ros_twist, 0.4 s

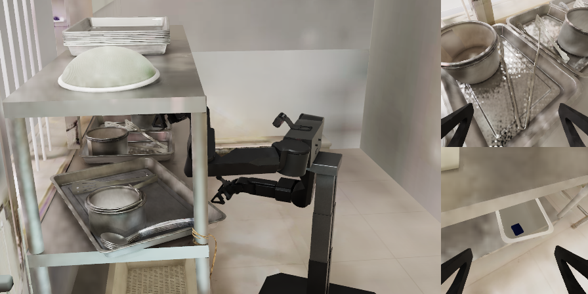R 601 -280 -389, 83 -9 -55, 0 -99 15, 100. L 662 180 146, 83 -17 -53, -20 -98 0, 100. Base. Camera -244 1909 740, 33 -88 -34, -94 -35 0

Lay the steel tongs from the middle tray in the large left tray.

right_twist: {linear: {x: 0.000, y: 0.000, z: 0.000}, angular: {x: 0.00, y: 0.00, z: 0.00}}
right_gripper: {position: 0.099}
left_twist: {linear: {x: 0.052, y: -0.037, z: -0.019}, angular: {x: -0.03, y: 0.14, z: -0.16}}
left_gripper: {position: 0.088}
cmd_vel: {linear: {x: 0.000, y: 0.000}, angular: {z: 0.000}}
